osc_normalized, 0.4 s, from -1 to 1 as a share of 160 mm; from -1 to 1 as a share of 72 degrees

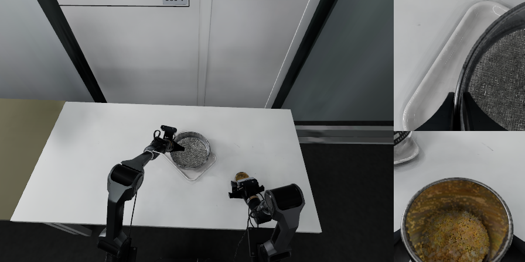R 299 -213 33, 82 21 -54, 25 -97 0, 74. L 481 136 39, 47 -10 -87, -21 -98 0, 7. Camera -93 0 1058, 55 1 -83, 3 -100 2

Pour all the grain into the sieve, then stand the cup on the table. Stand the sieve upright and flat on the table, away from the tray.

[0.047, 0.023, 0.164, 0.004, -0.010, 0.012, 0.33, 0.000, 0.000, 0.068, -0.015, 0.006, -0.002, 1.00]
